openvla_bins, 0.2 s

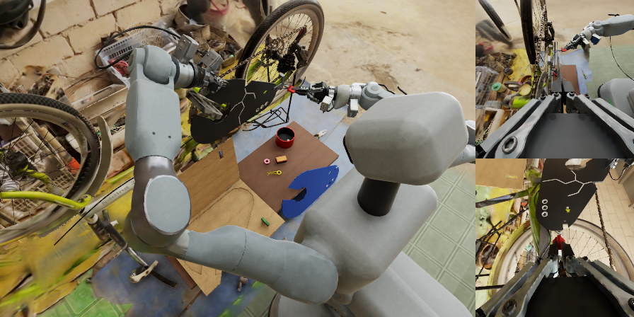R 216 -266 1187, -99 -13 10, -1 -54 -84, 7. L -31 -227 937, 55 -7 83, 68 62 -40, 3. Camera 1436, 0 -55 -84

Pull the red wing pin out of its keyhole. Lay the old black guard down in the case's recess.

128 128 128 128 128 128 0 143 143 118 128 128 128 0
